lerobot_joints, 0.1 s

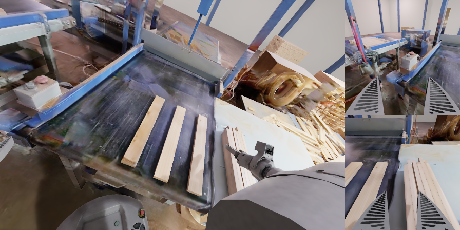R joints -116 -2 60 -140 55 -41 -1, 212 -626 102, 65 -41 -64, -54 -84 -1, 75. L joints 128 -3 -8 -164 -5 17 -7, 350 253 194, 93 -2 -38, -2 -100 0, 119. Base. Head -29 51. Camera 68 -4 613, 54 -48 -69, -35 -87 33
{"right_j1.pos": -116.1, "right_j2.pos": -2.2, "right_j3.pos": 60.3, "right_j4.pos": -139.9, "right_j5.pos": 54.7, "right_j6.pos": -41.0, "right_j7.pos": -1.1, "right_grip.pos": 63, "left_j1.pos": 128.4, "left_j2.pos": -3.2, "left_j3.pos": -8.3, "left_j4.pos": -163.6, "left_j5.pos": -5.1, "left_j6.pos": 17.2, "left_j7.pos": -6.9, "left_grip.pos": 99, "forward.pos": 0.0, "left.pos": 0.0, "turn_left.pos": 0.0, "pan.pos": -28.7, "tilt.pos": 50.7}

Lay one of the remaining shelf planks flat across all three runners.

{"right_j1.pos": -118.1, "right_j2.pos": -2.2, "right_j3.pos": 62.1, "right_j4.pos": -136.1, "right_j5.pos": 53.5, "right_j6.pos": -38.0, "right_j7.pos": 4.2, "right_grip.pos": 63, "left_j1.pos": 128.4, "left_j2.pos": -3.2, "left_j3.pos": -8.3, "left_j4.pos": -163.6, "left_j5.pos": -5.1, "left_j6.pos": 17.2, "left_j7.pos": -6.9, "left_grip.pos": 99, "forward.pos": -0.1, "left.pos": 0.0, "turn_left.pos": 0.0, "pan.pos": -28.7, "tilt.pos": 50.7}
